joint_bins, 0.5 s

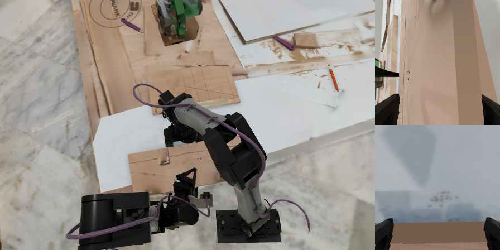R joints 35 119 82 -58 -3 26, 285 -18 21, -11 -2 -99, 15 -99 1, 86. L joints -85 106 15 52 -47 40, 148 -52 19, 77 -46 -44, -52 -7 -85, 68. Camera 7 -34 829, 40 0 -92, -2 -100 -1

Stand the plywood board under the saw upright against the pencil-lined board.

128 128 128 128 128 128 245 130 104 130 102 131 130 176
